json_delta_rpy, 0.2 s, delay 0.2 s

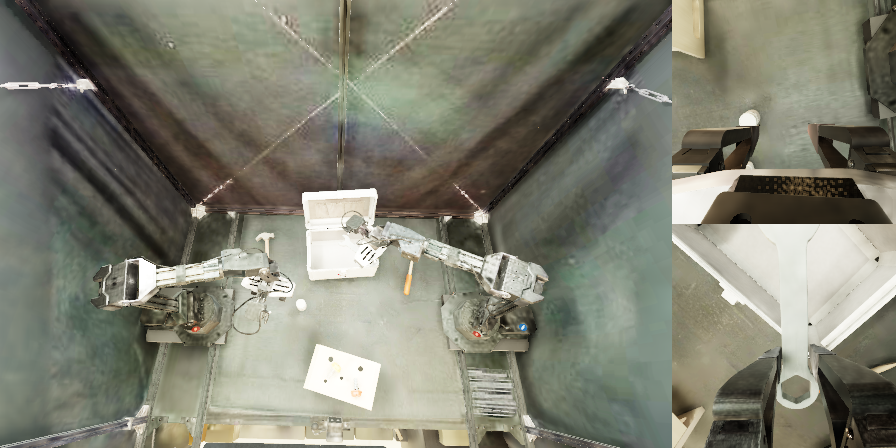R 178 -91 190, 7 19 -98, 76 -65 -7, 22. L 40 202 179, -18 4 -98, 20 98 0, 49. Camera -175 8 1137, 44 0 -90, 2 -100 1

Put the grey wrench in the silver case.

{"right": {"position": {"x": 22.8, "y": 10.6, "z": -11.1}, "rotation": {"roll": 0.0, "pitch": 1.3, "yaw": 3.6}, "grip": 0.00}, "left": {"grip": 0.91}}
